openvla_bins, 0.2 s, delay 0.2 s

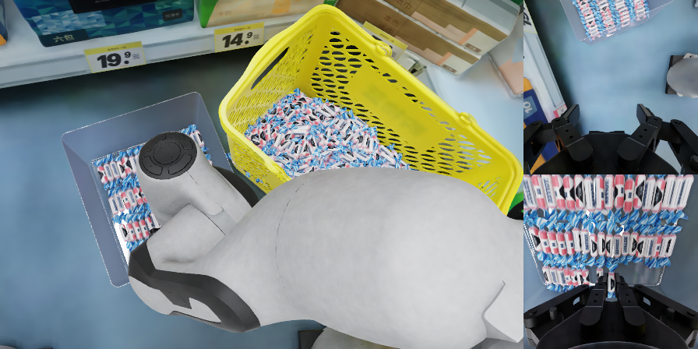R -136 115 771, -8 42 90, 91 -35 24, 10. L -424 -26 473, -18 25 95, 5 97 -24, 85. Camera 830, 16 -25 -96

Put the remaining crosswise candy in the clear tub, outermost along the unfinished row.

127 130 132 128 128 128 1 128 128 128 128 128 128 255
